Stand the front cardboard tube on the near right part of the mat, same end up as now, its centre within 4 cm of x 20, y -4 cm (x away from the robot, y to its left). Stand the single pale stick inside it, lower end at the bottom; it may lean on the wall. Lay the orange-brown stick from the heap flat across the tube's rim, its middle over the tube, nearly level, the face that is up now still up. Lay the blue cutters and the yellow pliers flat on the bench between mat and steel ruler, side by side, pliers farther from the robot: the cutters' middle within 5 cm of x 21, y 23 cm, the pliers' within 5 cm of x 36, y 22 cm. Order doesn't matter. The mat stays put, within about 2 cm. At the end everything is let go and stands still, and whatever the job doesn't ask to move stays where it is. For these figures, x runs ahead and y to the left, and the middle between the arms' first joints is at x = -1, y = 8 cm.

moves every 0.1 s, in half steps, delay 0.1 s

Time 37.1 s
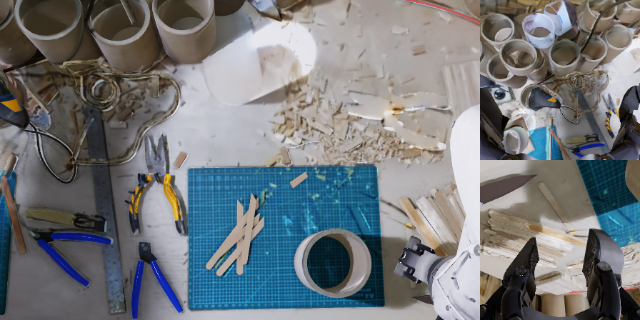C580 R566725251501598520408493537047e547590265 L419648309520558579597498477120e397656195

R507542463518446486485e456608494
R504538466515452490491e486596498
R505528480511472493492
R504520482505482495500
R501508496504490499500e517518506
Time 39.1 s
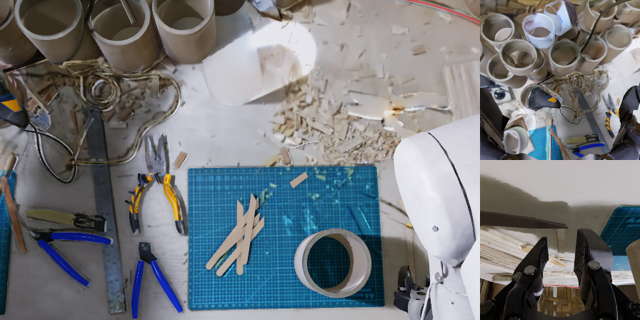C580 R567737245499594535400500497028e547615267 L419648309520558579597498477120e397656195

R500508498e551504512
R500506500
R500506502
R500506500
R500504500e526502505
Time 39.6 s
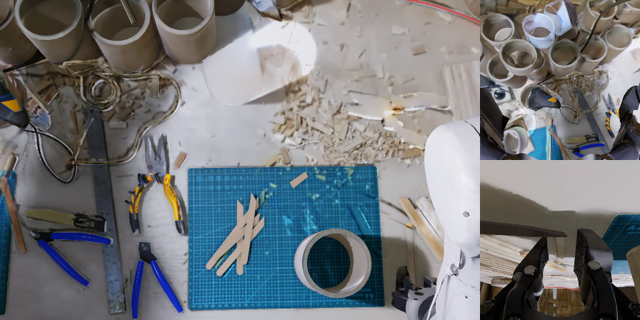C580 R567739245499594535400499497028e553616269 L419648309520558579597498477120e397656195

R500500500
R500500500500500500500
R500498500
R500496498
hold
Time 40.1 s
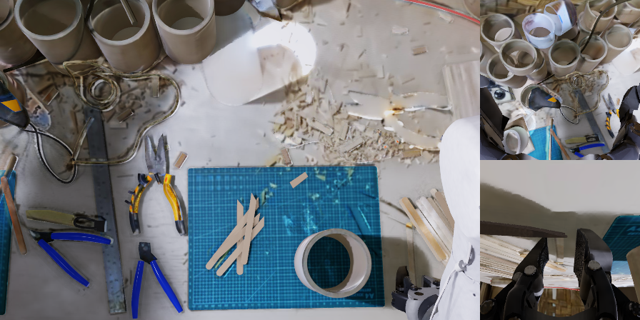C580 R567739245499594535400500497027e556616269 L419648309520558579597498477120e397656195

hold
Re488500498
R498502500
R498504500
R498504498500500500473e516502502
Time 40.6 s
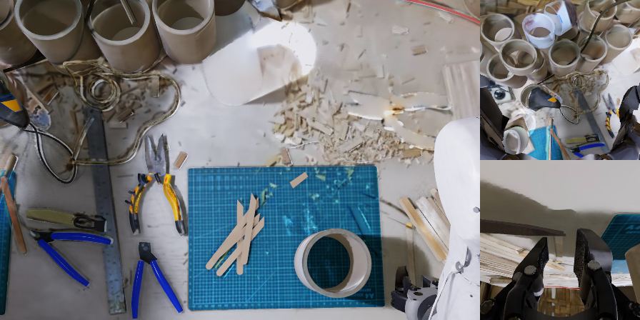C580 R566738245498593536400500496027e555616269 L419648309520558579597498477120e397656195

R498504498500500500473e516502502
R500502500500502500484
R500502500500500500493
R500502500500500500493
R500500500500500500493
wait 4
R498490500
R496478501
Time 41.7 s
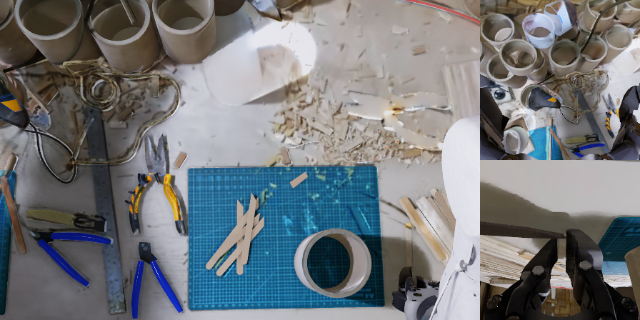C580 R566739245499593536400500496008e556614269 L419648309520558579597498477120e397656195

R492450501490500501493
R492428501482500500493
R491408511470500498493
R490402513458500499493e519310460
R491396525458500499493e526316439
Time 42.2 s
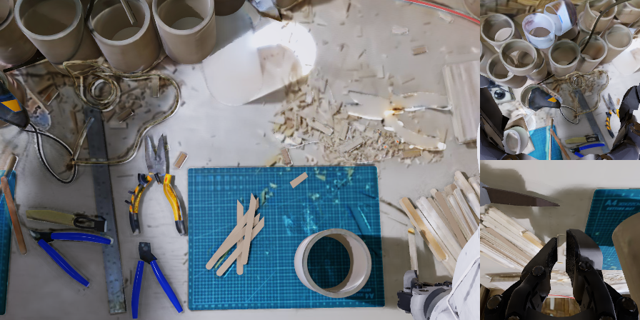C580 R565724243500599515400500496008e556593267 L419648309520558579597498477120e397656195

R490398529458502499493
R489400527458500499493
R490400529460500499493
R489402525458500499493
R487406523458500499493
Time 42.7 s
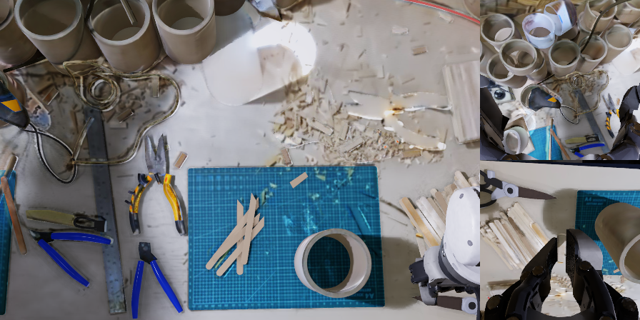C580 R563699244502596471400501496008e560561253 L419648309520558579597498477120e397656195

R471420519462500499493
R458434513464500499493
R433452504466500500493
R417466500470500498493
R404478492474498499493
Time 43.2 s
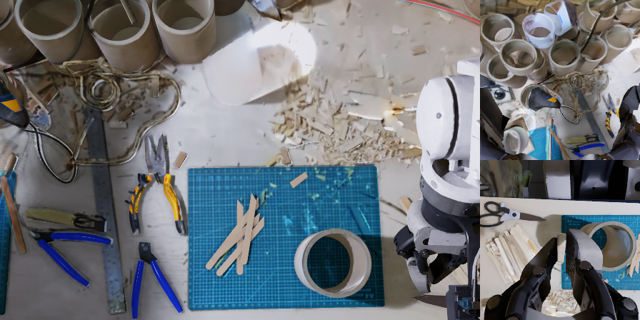C580 R553681246502580439400501497008e558560251 L419648309520558579597498477120e397656195

R398486491476498499493e479538526
R421492490482498500493e497532526
R444496493490498503493
R476498497
R492500499
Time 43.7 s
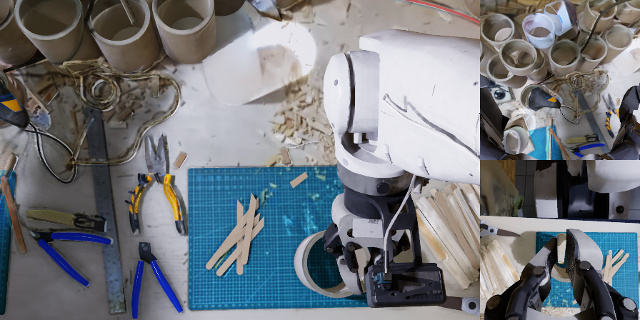C580 R534678245504569428400501496008e553567256 L419648309520558579597498477120e397656195

hold
hold
R498518498
R498538498
R500568498
R502588498e513574544
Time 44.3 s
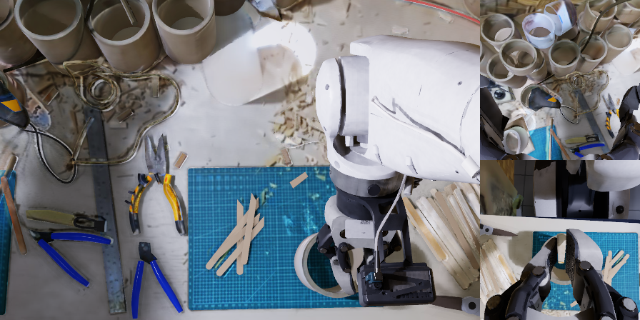C580 R533683245504569428400501496008e553571258 L419648309520558579597498477120e397656195

R502596496e515584544
R499594496
R499580496
R502568496
R502546498
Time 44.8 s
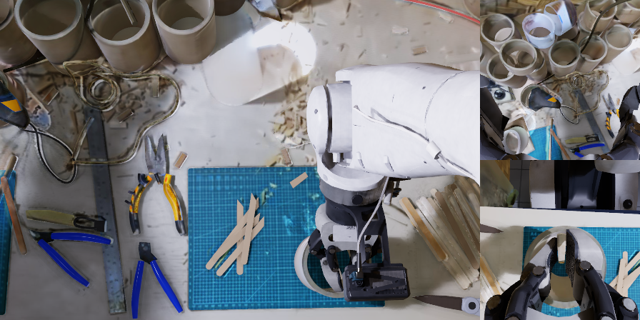C580 R534704244503569428400501496008e553588266 L419648309520558579597498477120e397656195

R502530498e513530510
R502514502e515516506
R498504500
hold
hold
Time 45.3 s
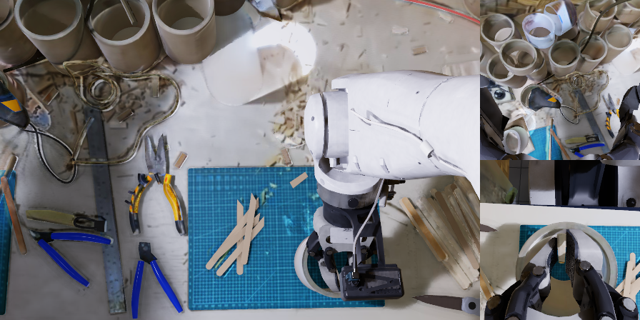C580 R534709244504569428400501496008e554594268 L419648309520558579597498477120e397656195

R500500502500500500514
R500498502500500500513
R500498500500500500510
hold
hold
hold
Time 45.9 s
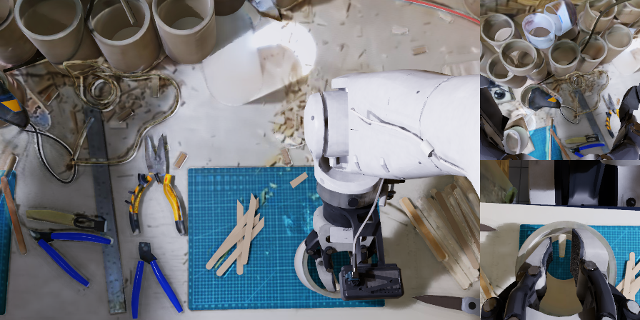C580 R534709244504569428400501496019e555593268 L419648309520558579597498477120e397656195

R501484506
R500468514
R510444532506498503500
R521430543512494503500
R560456550529482508500
R595490548543470510500
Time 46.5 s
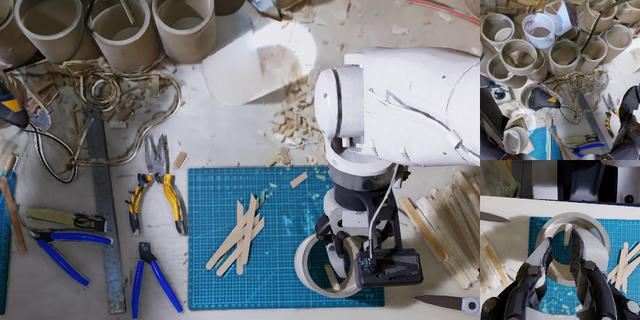C580 R536700249504571430400500494019e556585266 L419648309520558579597498477120e397656195

R610510540547468510500
R606518538547470510500
R593538530543474511500
R580556522539476513500
R561582512535478512500
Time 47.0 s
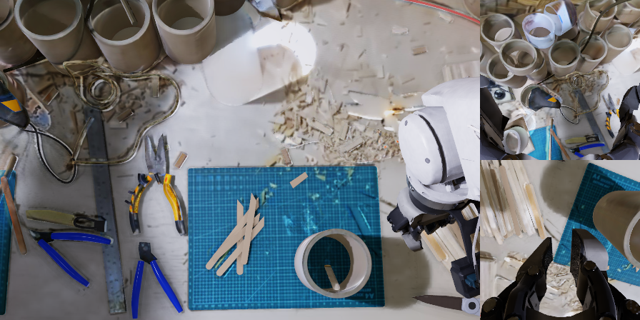C580 R562706262510595472407499463019e566571260 L419648309520558579597498477120e397656195

R548602504531480512500
R535606496523484513500
R529602492519488510500
R523574497513492508500e503570525
R515548492507494505500e496548514
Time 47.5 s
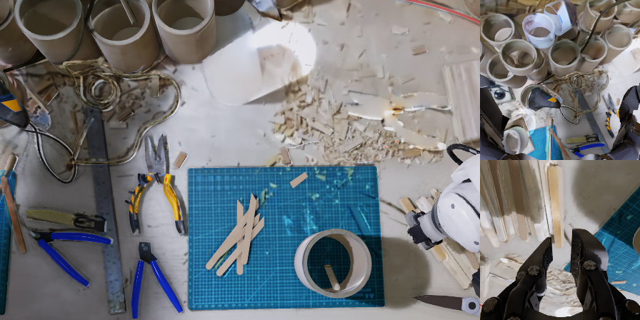C580 R570729265501600498414500449019e571585267 L419648309520558579597498477120e397656195

R510520499
R506508499
R504502502
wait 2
R502506502
R501512504
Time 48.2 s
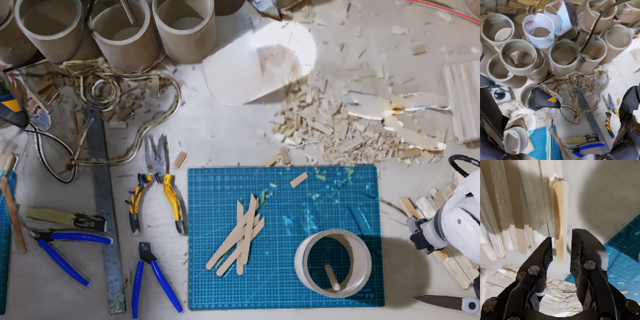C580 R572733265499600501415500447019e571591269 L419648309520558579597498477120e397656195

R502512502
R502510502
R502510500
R502510500
R500510500
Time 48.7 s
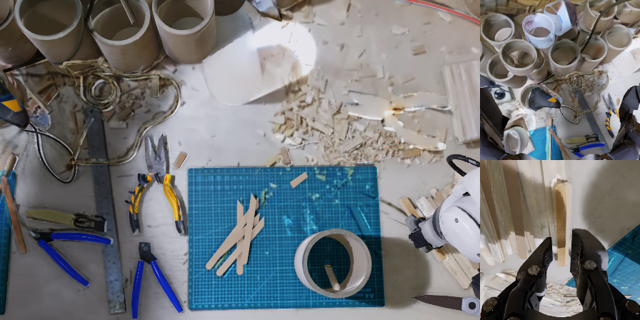C580 R572735265499600501415500447019e571593269 L419648309520558579597498477120e397656195

R500508500
R500506500
R500506500
R500506502
R500506500
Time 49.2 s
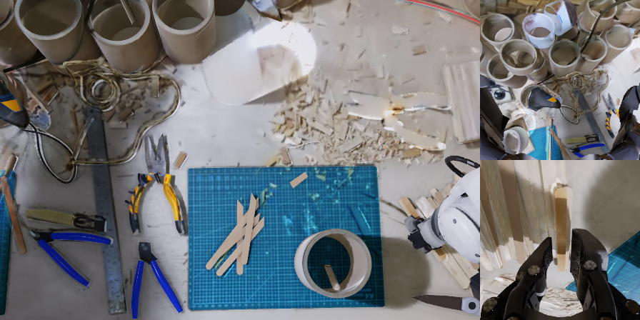C580 R572737265499600500415500447019e571595269 L419648309520558579597498477120e397656195

R500500500
hold
hold
R500496500
R500494498
hold
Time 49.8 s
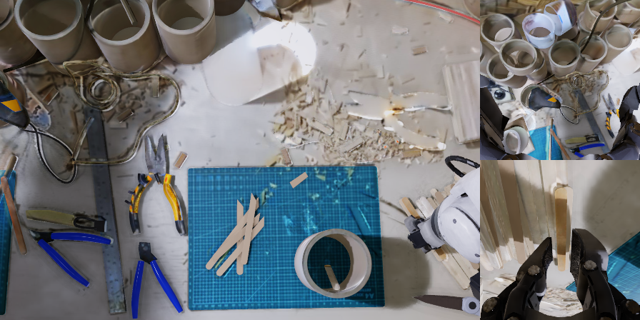C580 R572737265499600501415500447019e571595269 L419648309520558579597498477120e397656195

hold
hold
R502502500
R500504500
R500504500500500500481
R500502502500500500481
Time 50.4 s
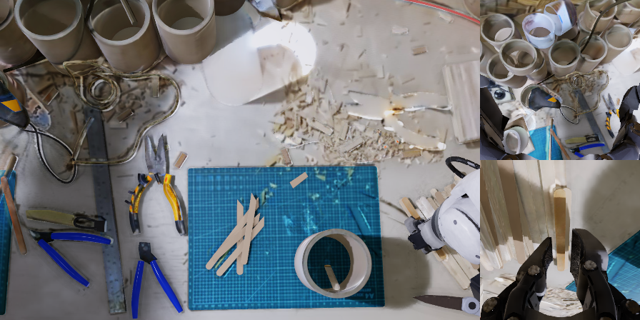C580 R572737265499600500415500447014e571595269 L419648309520558579597498477120e397656195

R500502502500500500491
R500502500500500500493
R500500500500500500493
R500500500500500500493
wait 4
R498488500
R498476500
R490444497
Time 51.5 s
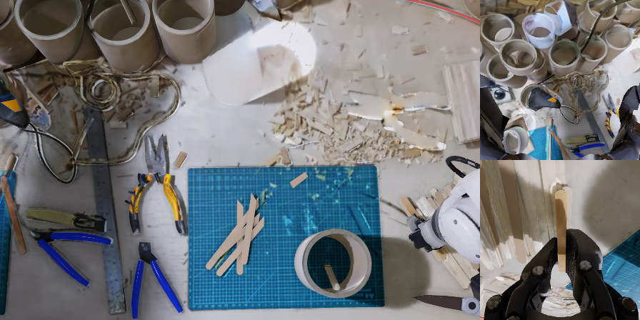C580 R572736265499600501415500447008e571593269 L419648309520558579597498477120e397656195

R483418494
R470398494
R463390493
R457392490
R455396490
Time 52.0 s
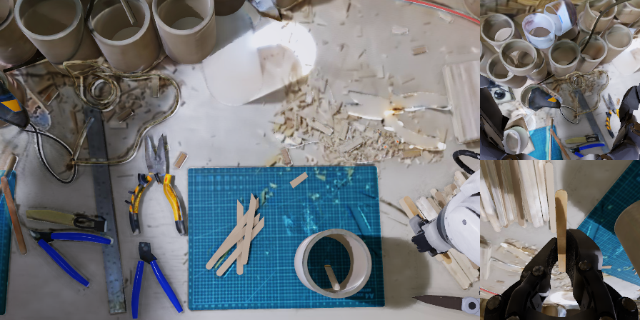C580 R568717263500600500415500447008e569575263 L419648309520558579597498477120e397656195

R441418485e463422441
R430438479e458444450
R413468467
R402488463
R400504459
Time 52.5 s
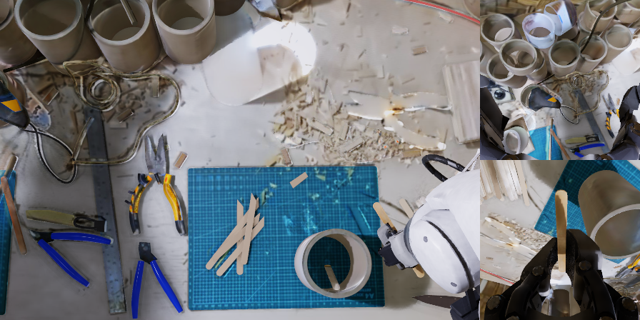C580 R550700258500600501414500448008e561559251 L419648309520558579597498477120e397656195

R406510460
R433520471
R458526483e493536527
R483524492e509532527
R491518495
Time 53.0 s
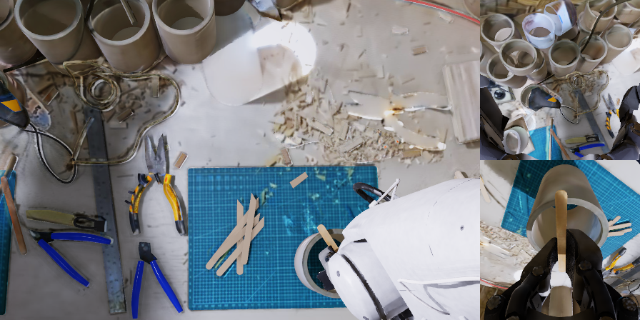C580 R534703251500600501415500447008e554563253 L419648309520558579597498477120e397656195

R496508499
hold
hold
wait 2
R500500500500500500519
R500500500500500500519
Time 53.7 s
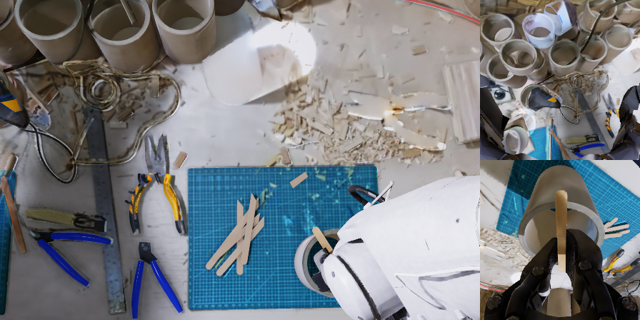C580 R533705251499600501415500447009e555565255 L419648309520558579597498477120e397656195

R500484500500500500515
R500468500e526474485
R519446512496500498500e542454469
R535434523491500495500
R570440549485500490500
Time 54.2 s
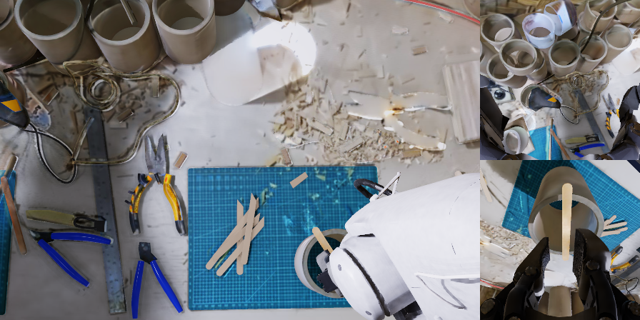C580 R536698251501600497416500446025e559560252 L419648309520558579597498477120e397656195

R594452568479502487500
R586466565485504488500
R564476550489504491500
R531488524493502495500
R511496511
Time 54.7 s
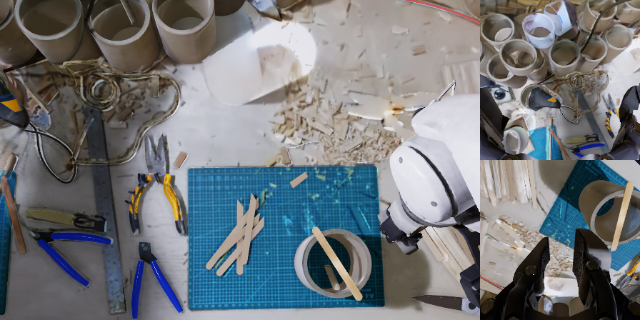C580 R553688262510598483416500446025e567555247 L419648309520558579597498477120e397656195

hold
hold
hold
hold
hold
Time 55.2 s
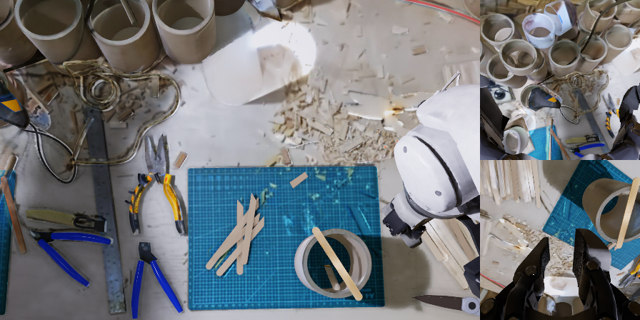C580 R554688264511598483415500447025e567555247 L419648309520558579597498477120e397656195

hold
hold
hold
hold
hold
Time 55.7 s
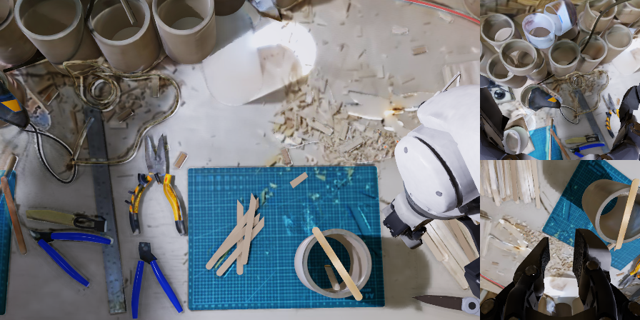C580 R554688264511598483415500447025e567555247 L419648309520558579597498477120e397656195

hold
hold
hold
hold
hold
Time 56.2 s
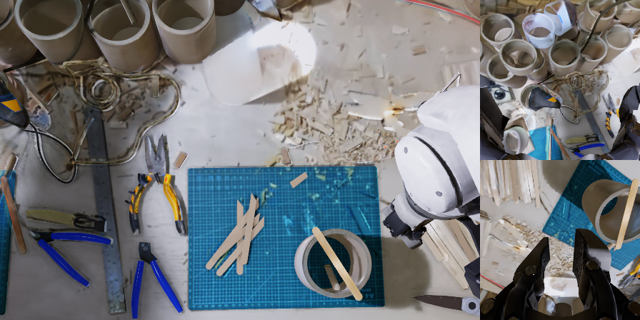C580 R554688264511598483415500447025e567555247 L419648309520558579597498477120e397656195

done
